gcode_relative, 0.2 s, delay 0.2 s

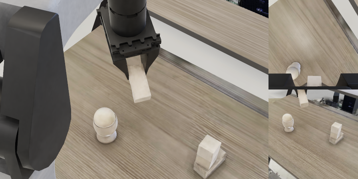R 318 113 158, 23 20 -95, 83 -56 8, 26. Camera -12 -177 593, 50 45 -74, 66 -75 0

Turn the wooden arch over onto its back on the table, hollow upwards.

G91 G1 X-3.5 Y11.4 Z4.3 A6.0 B-3.5 C-4.7 S15.2
